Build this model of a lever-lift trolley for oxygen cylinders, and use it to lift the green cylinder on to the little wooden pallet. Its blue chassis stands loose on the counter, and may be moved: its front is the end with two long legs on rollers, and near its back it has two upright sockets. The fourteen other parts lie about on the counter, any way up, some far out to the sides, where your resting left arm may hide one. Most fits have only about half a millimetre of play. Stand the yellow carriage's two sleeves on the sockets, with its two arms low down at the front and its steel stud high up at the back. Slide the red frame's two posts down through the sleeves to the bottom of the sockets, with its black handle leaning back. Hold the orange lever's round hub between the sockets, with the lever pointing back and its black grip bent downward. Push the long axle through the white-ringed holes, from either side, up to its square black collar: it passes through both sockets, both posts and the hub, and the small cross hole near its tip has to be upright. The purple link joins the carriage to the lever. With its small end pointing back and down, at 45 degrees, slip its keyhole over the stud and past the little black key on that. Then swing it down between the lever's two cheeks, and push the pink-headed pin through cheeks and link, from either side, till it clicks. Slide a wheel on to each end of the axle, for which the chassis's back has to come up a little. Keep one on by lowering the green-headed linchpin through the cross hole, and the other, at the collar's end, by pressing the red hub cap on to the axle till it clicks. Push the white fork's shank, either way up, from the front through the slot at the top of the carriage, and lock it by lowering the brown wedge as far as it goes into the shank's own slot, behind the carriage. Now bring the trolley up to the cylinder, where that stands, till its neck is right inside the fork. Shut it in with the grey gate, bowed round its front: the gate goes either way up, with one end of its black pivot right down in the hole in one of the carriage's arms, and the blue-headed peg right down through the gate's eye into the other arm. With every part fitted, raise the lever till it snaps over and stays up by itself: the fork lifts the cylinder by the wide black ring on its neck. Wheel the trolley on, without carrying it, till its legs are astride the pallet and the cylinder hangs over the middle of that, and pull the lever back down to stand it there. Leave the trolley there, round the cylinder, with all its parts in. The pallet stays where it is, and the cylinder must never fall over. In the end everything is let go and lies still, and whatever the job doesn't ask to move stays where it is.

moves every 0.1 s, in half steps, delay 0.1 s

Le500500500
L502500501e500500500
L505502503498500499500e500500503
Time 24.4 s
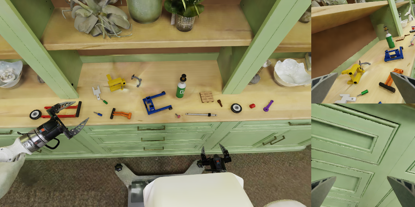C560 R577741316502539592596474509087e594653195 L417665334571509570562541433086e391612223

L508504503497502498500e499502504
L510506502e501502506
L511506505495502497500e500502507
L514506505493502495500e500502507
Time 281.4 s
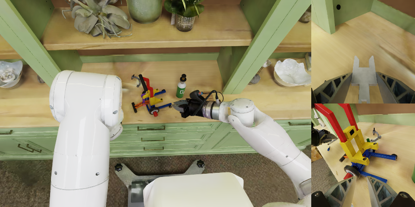C560 R519680349423549540557526578020e619637253 L429694358463563568574476563038e466569289

R527496514514486490500 L545492456498486482490
R525494513516484491500 L542490456498484482490
R528494512520480489500 L543490445495478479490
R526494516514486490500 L539490459497484483490e501470481
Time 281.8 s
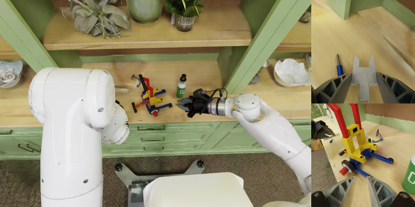C560 R525680351422551536547512587020e620633255 L436692347462570561560469573038e464562286

R524494514514484490500 L540492460497486483490e499472480
R529494515520478489500 L544494448495480479490
R524494514513486492500 L535496464496486485490
R526494516514486490500 L537496465495486482490
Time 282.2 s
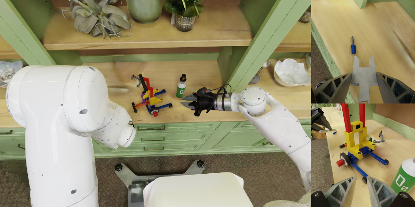C560 R530679353421553532537500593020e621630258 L441691339463576554547465581037e461556282

R530494513521478488500 L544498450493480475490
R538492519524476487500 L555500448492478470490
R538492519524476487500 L559502453492480470490
R538492519522476486500 L563500461492482470490e472482481
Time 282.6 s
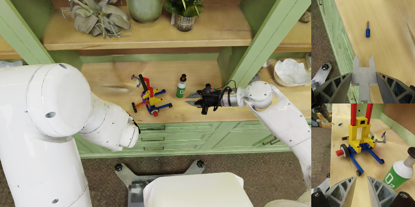C560 R536678355421555527521484596020e620628261 L448692329469584545530463588037e456553278

R535492520522476486500 L564500467493484468490e471486482
R534490521524476487500 L565498477496486468490
R535490520524476487500 L565500480497486466490
R536490518524476487500 L568496489497486466490
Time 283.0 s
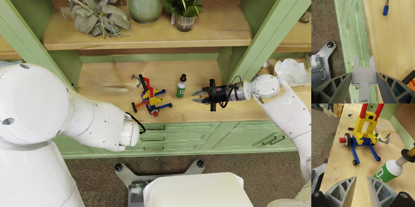C560 R544678358423560521498465594020e619626265 L461693322486592537508464593037e448551275

R535490520524474487500 L567494495497488466490
R520494514513486492500 L567490502498488464490
R504494508 L561490506498486464490
L559488510501486464490
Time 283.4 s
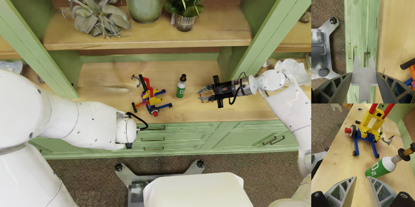C560 R549677360425563518485456589020e618625268 L473692321505594534489466594037e438552273

L558488511501488464490
L555488512498488464490
L550488515497486466490
L551488518498484467490
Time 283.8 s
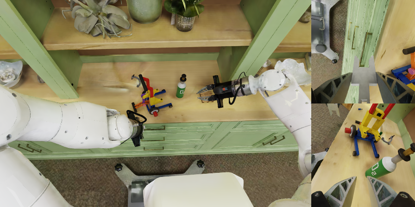C560 R549677360424563519485456589020e618625268 L483690323525590535472472592037e429557271

L551488518498484467490
L551488518497484466490
L548488519497482466490
L550492520496482468490
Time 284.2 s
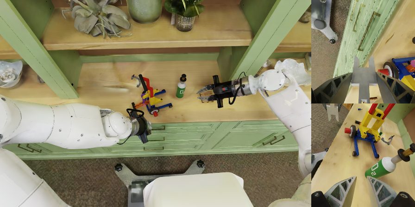C560 R549676360424563519485456589020e618625268 L492689327540584537455483588037e423563272

L551492521495482469490e488534514
L553492522495482469490e491536516
L556494522495482469490
L557496523494482467490
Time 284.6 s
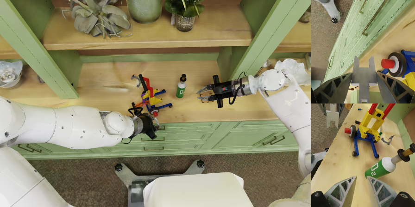C560 R549676360424563519485456589020e618625268 L500688330551576540443496582037e420570274

L559496524494482467490
Re503490502 L556496524495482469490
Re503488502 L561494525495482469490
L559492527496482468490
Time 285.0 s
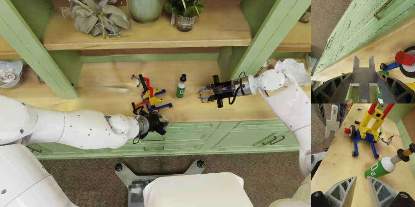C560 R549676360425563519486456589020e618624268 L512688336562564545432516571037e419581279

L558492528496482468490
L554492531496482468490
L554488531497482469490
L552486531497482469490
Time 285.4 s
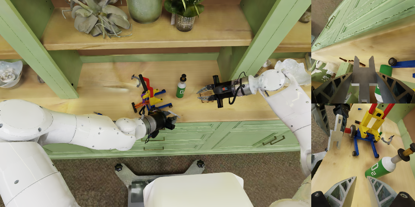C560 R549677360425563519486456589020e618624268 L522687342568551553428534561037e420593283

L550484533497482469490
L546482532496482468490
L546480532496482468490
L542478534496480468490
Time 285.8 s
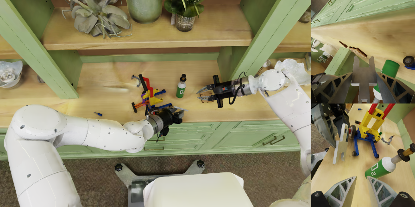C560 R549676360424563519486456589020e618624268 L530685349570537561429551549037e423604285

L540478533496482468490
L528484519497490481490
L523484519497492483490e515522506
L524478524498488482490
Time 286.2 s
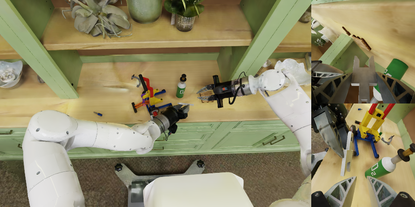C560 R549676360424563519486456589020e618624268 L535683353568528567434564540037e426612286

L524480522498490482490
L518484513498494486490
L512484514499494487490
L514484515499494487490
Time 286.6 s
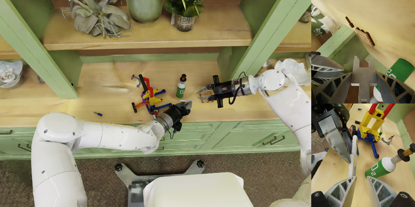C560 R549676360424563519486456589020e618624268 L538682356567523571438571535037e429616287

L514486515498494489490
L514484515498492489490
L512482514499492487490e503528492
L514484512499494487490e501532491
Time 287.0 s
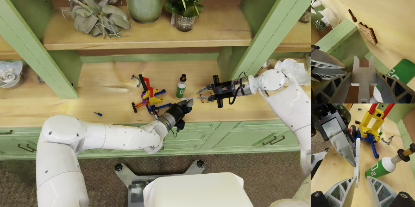C560 R549676360424563519486456589020e618624268 L540680358565520574442575531037e430620286

L508490510500496493490
L504488508
L504488505
L504488505
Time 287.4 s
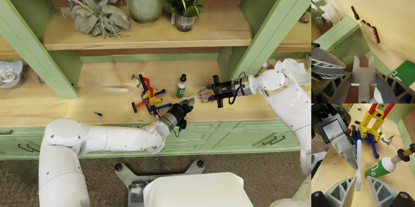C560 R549676360424563519486456589020e618624268 L540681359564519574443577529037e430623285

L504488505
L504488505
L504488505
L504488505
L502492504
L500494503
L502496501
